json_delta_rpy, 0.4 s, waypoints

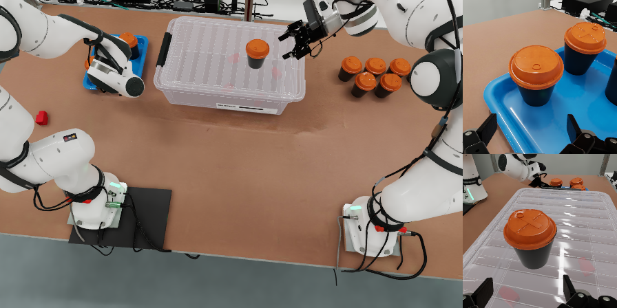R 572 -133 249, -16 80 -58, 98 19 0, 89. L 493 607 76, 50 65 -57, 79 -61 0, 89. Camera -202 -2 1038, 37 2 -93, 9 -100 1

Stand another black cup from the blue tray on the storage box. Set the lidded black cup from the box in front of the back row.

{"right": {"position": {"x": -6.7, "y": 42.0, "z": -12.0}, "rotation": {"roll": 0.0, "pitch": 0.2, "yaw": -0.1}, "grip": 1.00}, "left": {"position": {"x": 27.2, "y": 33.3, "z": -11.5}, "rotation": {"roll": -0.2, "pitch": 0.2, "yaw": -0.1}, "grip": 1.00}}
